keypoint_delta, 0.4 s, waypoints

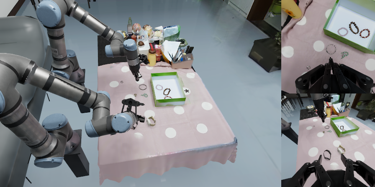R -39 831 615, 12 74 66, 98 0 -17, 71. L -23 898 995, 13 99 8, 52 0 -85, 4. Camera 996, 0 72 69, 100 0 0

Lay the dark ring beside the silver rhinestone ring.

R500500500495500501504500499 L379556566468503487472503479
